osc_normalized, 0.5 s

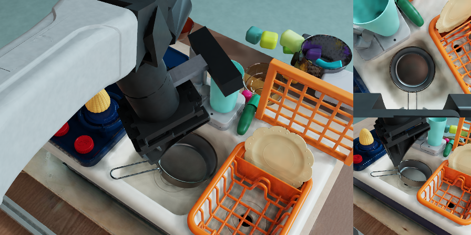R 227 47 74, 22 -15 -96, -50 -87 2, 30. Camera 17 -154 552, 48 34 -81, 58 -81 0

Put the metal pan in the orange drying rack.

[-0.010, 0.007, -0.103, 0.001, -0.004, -0.001, 0.17]
